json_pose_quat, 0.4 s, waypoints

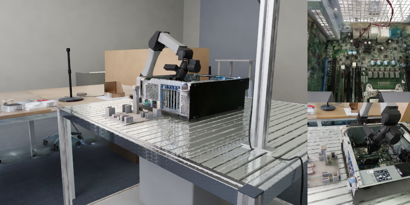R 353 155 67, 29 -49 -82, -86 -52 0, 15. Camera 1677 -135 283, -98 12 -18, 12 99 0
{"arm": {"position": [0.353, 0.155, 0.067], "rotation": [0.150, 0.830, -0.469, 0.261], "gripper": 0.015}}

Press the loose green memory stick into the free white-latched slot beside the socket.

{"arm": {"position": [0.357, 0.164, 0.131], "rotation": [0.134, 0.825, -0.477, 0.270]}}
